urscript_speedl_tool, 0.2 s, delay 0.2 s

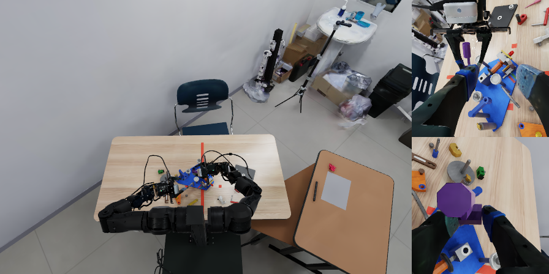R -82 1180 496, -90 43 9, -15 -49 86, 22. L -120 1099 389, 85 39 36, 13 49 -86, 40. Camera 1359, -1 85 53, 100 1 0

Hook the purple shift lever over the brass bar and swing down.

speedl(in_tool([0.024, -0.043, -0.002, -0.03, -0.18, 0.05]), a=5) # right
rq_move(255) # right
speedl(in_tool([-0.002, -0.002, 0.027, -0.01, -0.05, 0.00]), a=5) # left
rq_move(143) # left
